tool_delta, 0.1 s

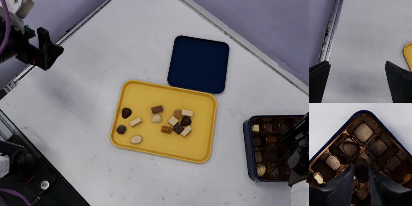R 375 685 101, 46 76 46, 71 0 -70, 22. L -282 539 324, 44 51 73, 86 0 -52, 86. Camera 762, -2 96 28, 100 2 0

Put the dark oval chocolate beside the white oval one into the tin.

R500503501500500501495 L500500500500500500501
